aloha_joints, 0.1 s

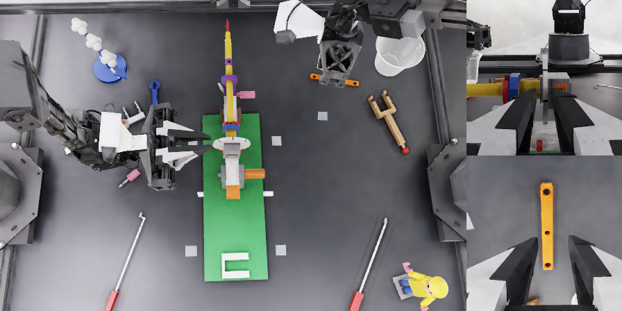R joints -42 12 24 -3 53 -28, 252 -196 63, 3 0 -100, 98 -20 3, 24. L joints 17 35 54 16 -102 -1, 72 49 112, 3 -97 22, -100 -3 0, 12. Camera -156 -7 800, 29 1 -96, -1 -100 -1
[0.294, 0.603, 0.949, 0.274, -1.781, -0.009, 0.20, -0.729, 0.208, 0.411, -0.046, 0.929, -0.492, 0.39]

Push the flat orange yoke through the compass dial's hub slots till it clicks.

[0.294, 0.603, 0.949, 0.274, -1.781, -0.009, 0.22, -0.717, 0.218, 0.409, -0.049, 0.930, -0.479, 0.41]
